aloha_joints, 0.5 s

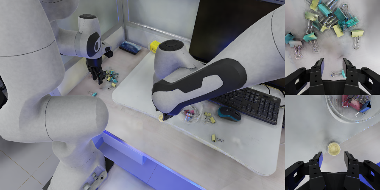R joints 14 20 40 -130 -22 144 57, 304 135 110, 0 0 -100, -53 -85 0, 46. L joints 33 12 -2 -147 10 155 -8, 368 531 58, -9 2 -100, -24 -97 0, 39. Camera -112 -7 735, 56 31 -76, 48 -87 0
[0.576, 0.208, -0.030, -2.561, 0.170, 2.697, -0.146, 0.46, 0.243, 0.351, 0.700, -2.275, -0.382, 2.509, 1.001, 0.54]

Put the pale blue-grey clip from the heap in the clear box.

[0.477, 0.166, 0.031, -2.564, 0.674, 2.692, -0.172, 0.72, 0.243, 0.351, 0.700, -2.275, -0.382, 2.509, 1.001, 0.54]
